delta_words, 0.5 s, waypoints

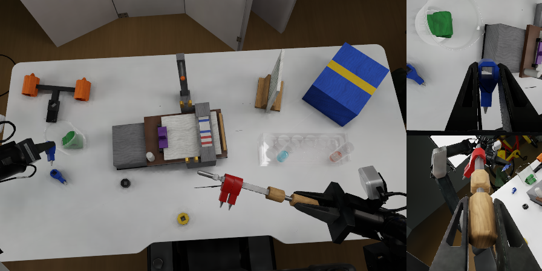R 174 574 57, -95 -18 25, 8 63 77, 22. L -371 720 198, 39 74 54, 81 -56 18, 22. Camera 895, 0 95 30, 100 0 0

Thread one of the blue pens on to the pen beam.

R down 1 tipaway 0 close 22 L right 140 up 80 near 30 tipaway 3 cw 9 tipright 22 close 22
